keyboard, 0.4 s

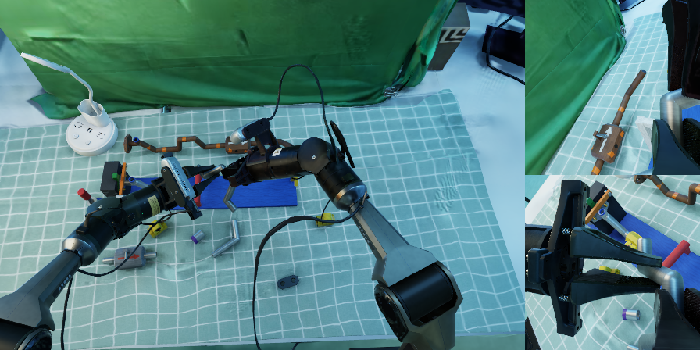R -58 689 338, -75 63 17, 57 49 66, 14. L -100 702 341, 76 31 58, 44 40 -80, 14. Camera 902, 1 90 43, 100 -2 0

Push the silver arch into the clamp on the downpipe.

R> w1 x13 L> z15
